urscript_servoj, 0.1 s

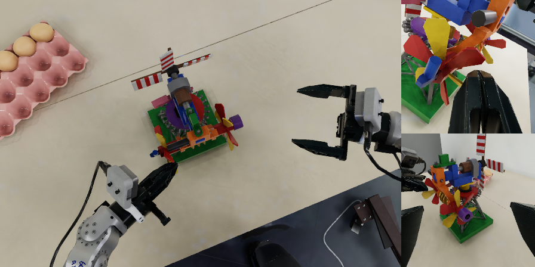R joints -15 -84 24 2 83 -20 53, 288 -171 195, 49 87 -5, 87 -49 -1, 81. L joints -41 63 -53 -5 -79 -6 -27, 294 51 122, 43 -90 -9, -82 -43 37, 0. Camera 141 53 829, 26 -9 -96, -33 -94 0
servoj([-0.2612, -1.4741, 0.4123, 0.0287, 1.4481, -0.3528, 0.9331]) # right
rq_move(2) # right
servoj([-0.7088, 1.1067, -0.9181, -0.0924, -1.3858, -0.0979, -0.4725]) # left
rq_move(255) # left

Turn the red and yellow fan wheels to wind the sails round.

rq_move(0) # right
servoj([-0.6798, 1.0526, -0.9410, -0.0171, -1.3302, -0.1535, -0.5045]) # left
